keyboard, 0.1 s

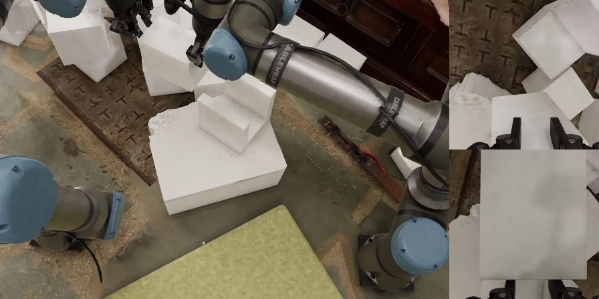R -35 738 613, -14 99 9, 49 -1 87, 36. L -178 737 690, 25 96 10, 48 -21 85, 32. Camera 1106, 2 90 44, 100 -2 0

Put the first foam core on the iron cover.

R> a3 f2 w1 q1 L> a5 f3 s1 q1 x1
